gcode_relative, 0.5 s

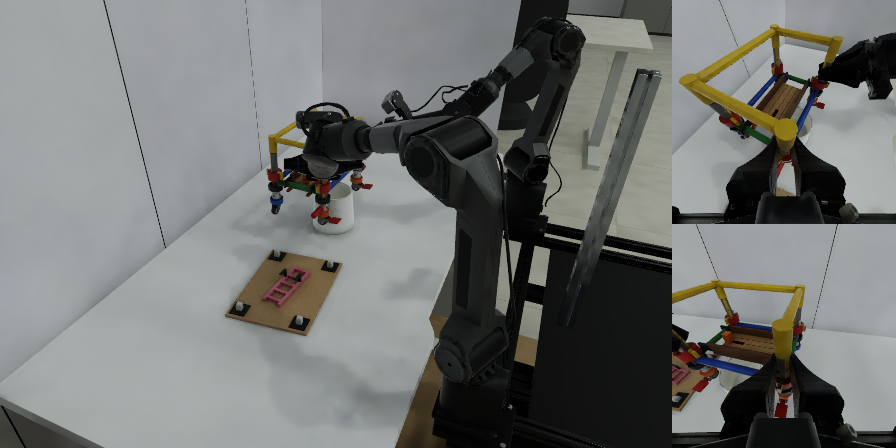R 352 -150 170, 92 18 -33, 19 -98 0, 14. L 363 21 174, 34 -69 -64, -90 -44 -1, 14. Camera -31 842 643, 34 -77 -55, -91 -41 0

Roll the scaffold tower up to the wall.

T1 G91 G1 X47.3 Y-4.3 Z-1.0 A0.1 B-0.1 C2.1 S0.0
T2 G91 G1 X41.0 Y-5.4 Z-1.0 A-0.1 B0.2 C1.8 S0.0
